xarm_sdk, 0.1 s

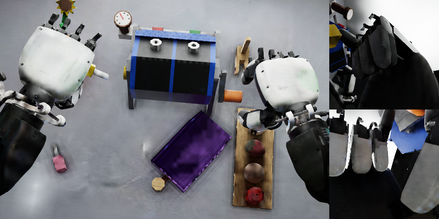R 491 -98 103, 10 77 -63, -99 -2 -17, 46, tips 43 109 69, 45 38 76, 27 74 5, 40 74 -9, 51 73 -27. L 487 192 184, 23 -54 -81, 86 -29 43, 17, tips 36 -94 68, 35 -50 69, 12 -75 5, 24 -76 -10, 38 -78 -26. Camera 229 24 890, 27 3 -96, 11 -99 0
right.set_servo_cartesian([491.1, -97.8, 102.7, -164.8, 49.1, -77.4])
right.set_gripper_position(411)
right.move_thumb(43.2, 109.0, 69.4)
right.move_index(45.5, 37.6, 75.9)
right.move_middle(26.8, 74.4, 4.5)
right.move_ring(40.2, 74.2, -9.0)
right.move_little(51.3, 72.9, -27.0)
left.set_servo_cartesian([487.2, 192.1, 183.9, 152.1, 23.2, 59.7])
left.set_gripper_position(150)
left.move_thumb(36.0, -94.0, 67.6)
left.move_index(34.8, -50.0, 69.2)
left.move_middle(12.3, -74.6, 4.9)
left.move_ring(24.2, -76.4, -9.7)
left.move_little(38.0, -77.5, -25.9)

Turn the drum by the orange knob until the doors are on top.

right.set_servo_cartesian([491.0, -97.7, 102.6, -164.9, 49.1, -77.4])
right.set_gripper_position(387)
right.move_index(45.4, 36.7, 76.0)
left.set_servo_cartesian([507.6, 197.3, 126.7, 164.7, 33.8, 75.8])
left.set_gripper_position(0)
